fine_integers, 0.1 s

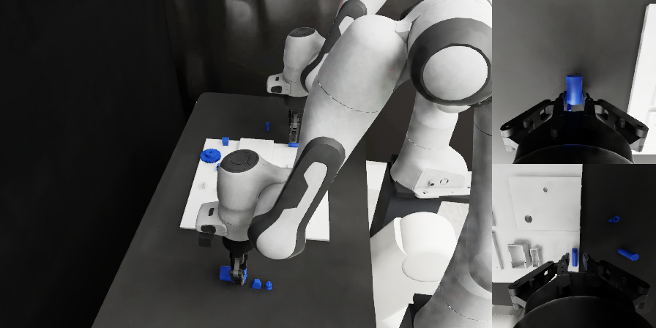R 365 -343 57, 0 0 -100, 7 -100 0, 31. L 450 179 37, 1 0 -100, 2 -100 0, 31. Camera 345 798 880, 11 -76 -64, -99 -15 0
36520,-34292,5749,-31361,-1048,-28,3064,45011,17888,3665,31401,330,127,3102

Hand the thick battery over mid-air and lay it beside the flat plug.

36424,-34266,5653,-31371,-1042,26,3081,45021,17860,3672,31389,323,128,30
